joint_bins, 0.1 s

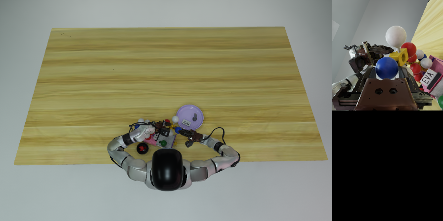R joints -34 -71 78 -5 -60 -6 -59, 229 -65 229, 29 95 14, 40 1 -92, 39. L joints -47 54 -47 -34 -2 26 -50, 253 -6 232, 24 -70 -67, 73 -33 60, 21. Camera -25 -7 1230, 36 2 -93, 1 -100 -2

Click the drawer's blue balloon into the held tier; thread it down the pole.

127 131 128 130 128 129 132 0 127 128 127 125 130 138 129 0
